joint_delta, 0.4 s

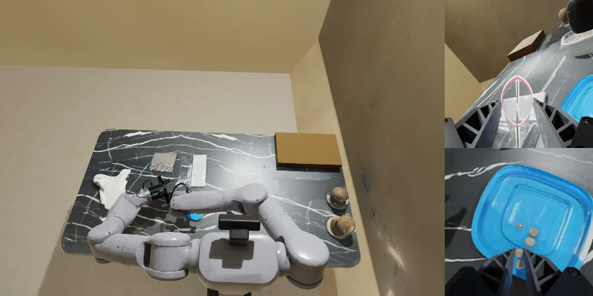R joints -28 -112 -17 -62 148 -12 -76, 299 220 24, 24 -3 -97, -14 -99 0, 9. L joints 69 -26 -30 -64 -34 -59 -28, 411 268 92, 52 -84 -17, -77 -37 -51, 33. Camera -154 38 1305, 54 2 -84, 4 -100 0

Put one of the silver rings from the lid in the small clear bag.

R534514520445504497471491 L500500500500500500500487
